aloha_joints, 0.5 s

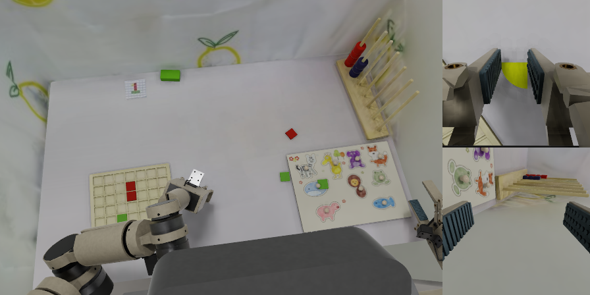R joints 58 -43 44 118 -97 -62 -153, 224 -450 129, 94 0 -35, 35 3 94, 76. L joints 28 109 -18 -91 -24 106 -53, 318 65 45, 29 -17 -94, -52 -86 -1, 25. Camera 133 30 904, 32 -4 -95, -13 -99 0
[0.495, 1.907, -0.307, -1.583, -0.421, 1.852, -0.932, 0.32, 1.014, -0.749, 0.770, 2.063, -1.701, -1.078, -2.677, 1.00]

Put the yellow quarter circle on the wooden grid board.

[0.499, 1.872, -0.469, -1.587, -0.446, 1.898, -0.627, 0.25, 1.014, -0.749, 0.770, 2.063, -1.701, -1.078, -2.677, 1.00]
